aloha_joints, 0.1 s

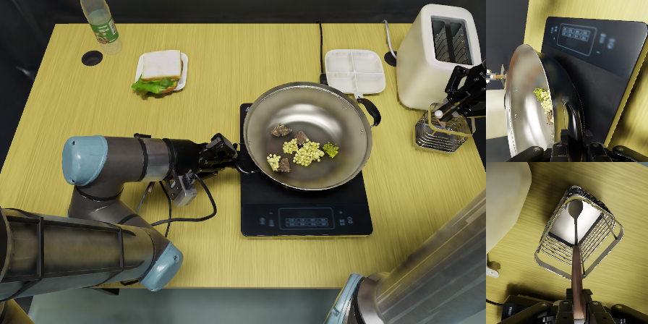R joints 52 -70 93 -88 -74 210, 512 -438 143, -16 48 -86, -95 -31 0, 13. L joints 52 -72 145 -214 -113 -72, 407 18 128, 32 -75 -58, -23 53 -82, 19. Camera 66 0 758, 47 0 -88, 0 -100 0
[0.905, -1.263, 2.537, -3.739, -1.977, -1.262, 0.21, 0.910, -1.218, 1.628, -1.533, -1.286, 3.672, 0.15]

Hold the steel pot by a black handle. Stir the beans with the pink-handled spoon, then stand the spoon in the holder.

[0.905, -1.263, 2.537, -3.739, -1.977, -1.262, 0.00, 0.909, -1.209, 1.629, -1.540, -1.287, 3.669, 0.00]
